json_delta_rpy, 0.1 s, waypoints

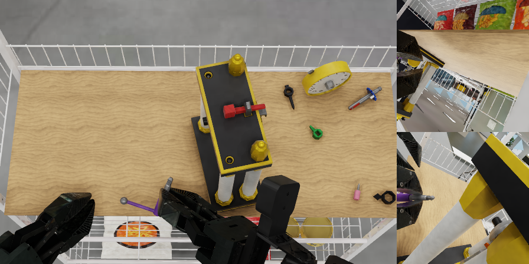R 486 79 95, 61 66 -44, 30 -71 -64, 7. L 478 205 75, 73 -64 -25, 48 21 85, 12. Camera 238 30 1025, 35 0 -94, 1 -100 0

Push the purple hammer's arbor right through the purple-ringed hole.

{"right": {"position": {"x": 6.5, "y": 5.2, "z": -6.8}, "rotation": {"roll": 10.7, "pitch": 5.8, "yaw": -4.7}, "grip": 0.01}, "left": {"position": {"x": -0.6, "y": -0.5, "z": -0.1}, "rotation": {"roll": 0.0, "pitch": 0.0, "yaw": -0.1}, "grip": 0.14}}
